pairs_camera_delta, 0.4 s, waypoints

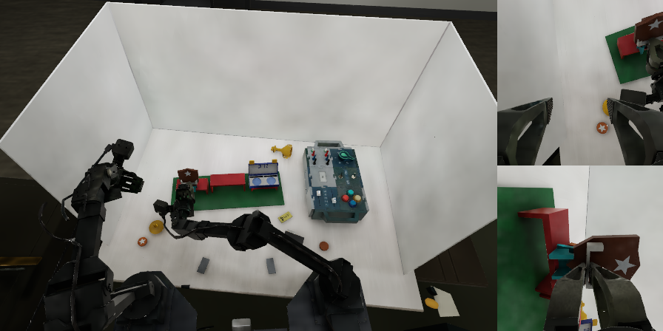R -239 78 1117, -4 -61 79, 0 -79 -61, 3. L -396 52 897, -13 14 98, 95 29 8, 62. Camera 1059, 1 -57 -82

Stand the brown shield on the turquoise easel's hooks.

R: position x=+1 y=+4 z=+4 rotation rx=-0.1 ry=+0.3 rz=-0.1 grip=-3 | L: position x=+0 y=+0 z=+0 grip=-1
